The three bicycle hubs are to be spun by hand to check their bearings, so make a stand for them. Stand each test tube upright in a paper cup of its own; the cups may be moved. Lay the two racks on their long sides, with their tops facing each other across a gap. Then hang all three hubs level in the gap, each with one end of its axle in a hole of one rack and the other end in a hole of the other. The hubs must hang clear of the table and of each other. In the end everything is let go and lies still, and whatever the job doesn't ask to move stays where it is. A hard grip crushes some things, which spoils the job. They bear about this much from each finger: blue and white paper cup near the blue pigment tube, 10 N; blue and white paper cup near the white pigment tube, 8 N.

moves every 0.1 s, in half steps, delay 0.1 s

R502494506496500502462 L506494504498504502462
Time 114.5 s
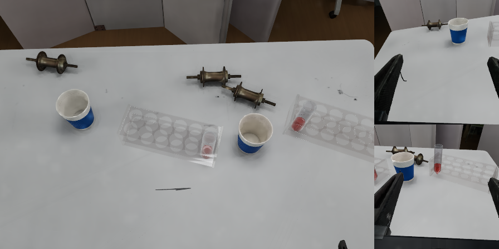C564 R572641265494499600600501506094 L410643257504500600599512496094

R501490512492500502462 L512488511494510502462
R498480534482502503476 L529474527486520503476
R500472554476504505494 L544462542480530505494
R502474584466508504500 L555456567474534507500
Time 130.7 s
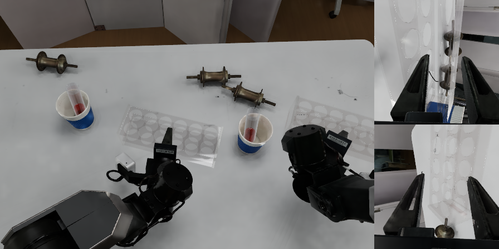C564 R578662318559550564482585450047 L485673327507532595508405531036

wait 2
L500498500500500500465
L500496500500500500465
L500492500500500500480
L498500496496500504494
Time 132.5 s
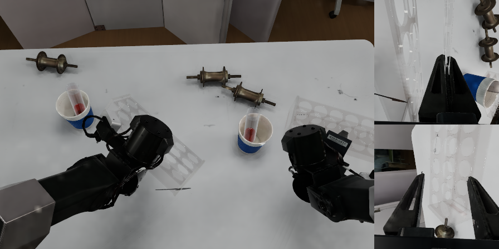C564 R578662318559550564482585450047 L478660321520573566563439549003

L471504487468544537498
L471518487468544537498
L471528485468544537498
L471532485468546537498
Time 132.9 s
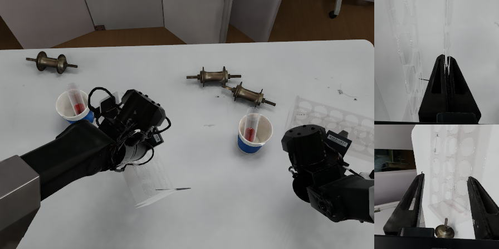C564 R578662318559550564482585450047 L473663317515591539590471533003

L477530487474540533498
L480528489481534527498
L486518493487524517498
L490508498493512512498
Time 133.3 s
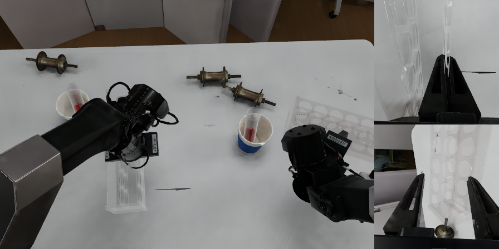C564 R578662318559550564482585450047 L468670313503598519600496509003

L494498502498504506498
L498494502
L500494502
L500494502
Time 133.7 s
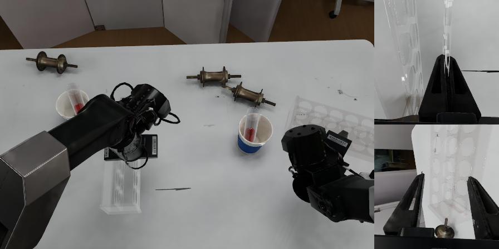C564 R578662318559550564482585450047 L467671313500599516600500505003

L500494500
L498494500
L498494500
L500494500
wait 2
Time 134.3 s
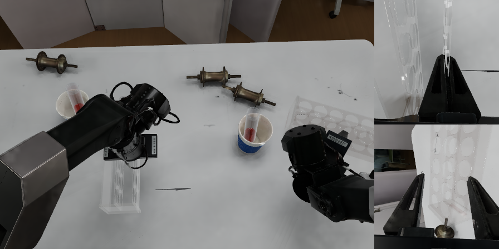C564 R578662318559550564482585450047 L467671313500599517600500505003

hold
hold
R507526512508500496488 L500510500498502500498
R513552525516500495488 L502520500
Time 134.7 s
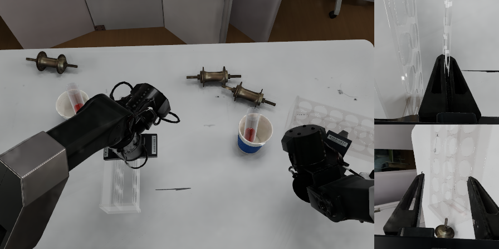C564 R578662319558548565482586452044 L467671313499599517600500505003

R519572519512502493493 L502526498494500500498
R516556507506502494500 L500522496494500500498
R519528513 L500516498
R525510523502500498500 L498510500
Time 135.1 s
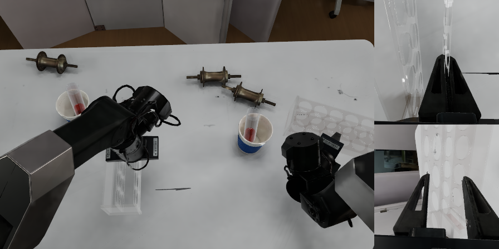C564 R581673323560541568485590459035 L468674313500599515600500504003

R525502527506500498500 L500510500
R519504521 L498510500
R515504515502500500500 L498508500
R513502513 L498508498
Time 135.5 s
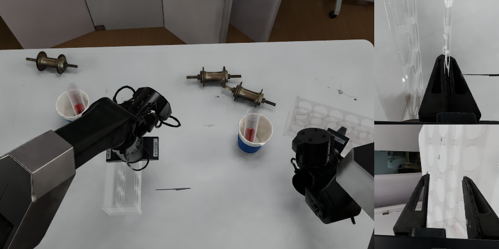C564 R585673327561539569486591462035 L468675313500599515600500504003

R511500515502500498500 L500508498
R509500512 L500506500
R509502512504500500500 L500506500
R509500512 L500506500
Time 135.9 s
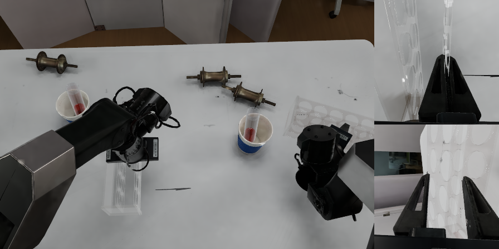C564 R587673329561537570486592463035 L467676313500599515600500504003

R506502506 L500506500
L500504498
L500504498
hold
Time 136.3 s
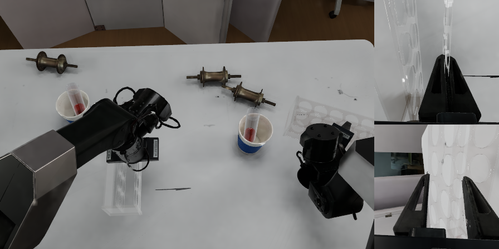C564 R588673330561537570486592464035 L468676313500599515600500504003

hold
hold
R500498502500500500464 L500502500500500500532
R500496502500500500464 L500500500500500500532
R500490502500500500479 L498500500500500500523
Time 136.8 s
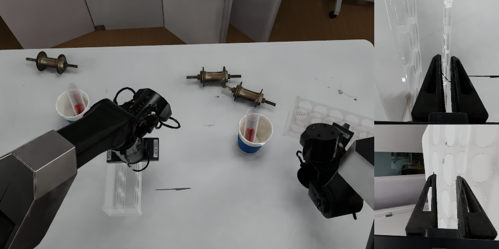C564 R588672331561535571485593466015 L468676313500599515600499504021

R500498494494500500492 L498502500498500500505
R502500490490500500500 L500494500
R502492492492500500500 L500488498
R504468496 L498470498500498500500
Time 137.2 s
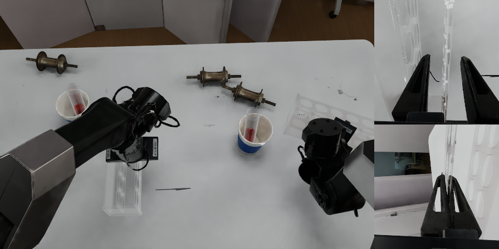C564 R588669332561535571486593466003 L467675313500599515600499504034

R504444502 L496456498502496498500
R500408504504500498497 L483438515508488494500
R495376514512500501497 L469426529510480492500
R485352517518500501497 L446424552515466489500
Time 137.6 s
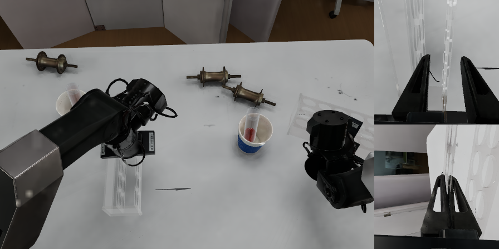C564 R588661331561540569487590459003 L465666314501599517600498509034

R477342519520502501497 L431426569521458487500
R455352524524500501497 L416436582523452485500
R441364529528500501497 L412444586525448483500
R412400534530498505497 L406462592525446481500
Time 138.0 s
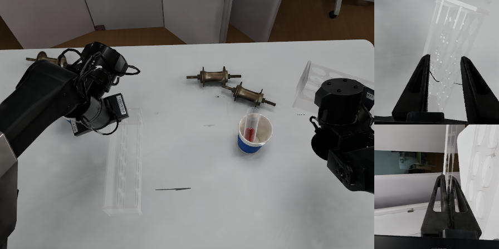C564 R583636335562532571487594468003 L452653328503595530592485537034

R394428535534498508497 L406474594527446481500
R372462532532496509497 L402488596527444479500
R361486528528496511497 L402496596529444479500
R355492515520496511497 L398508595527444481500
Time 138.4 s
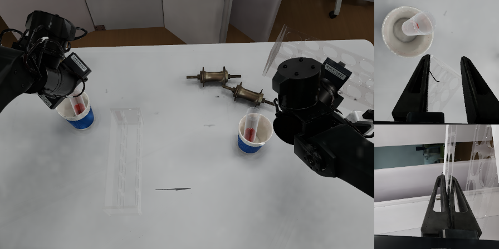C564 R564624341561520576482598489003 L434647347502587550568462563034

R358494506514496511497 L398510593527444481500
R374486492506494508497 L404522590527448481500
R389486485500492504497 L410530588527452481500
R409486480490482492497 L425558573521460485500
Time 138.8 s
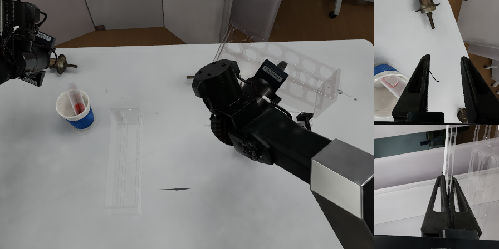C564 R539626342558520579477597493003 L415648365491575565535441573034

R421486478483472483497 L435584561517468489500
R437486475475460473497 L456594538510478492500
R445484473470452465497 L471596523506486494500
R453480468468448464497 L486572509502492496500
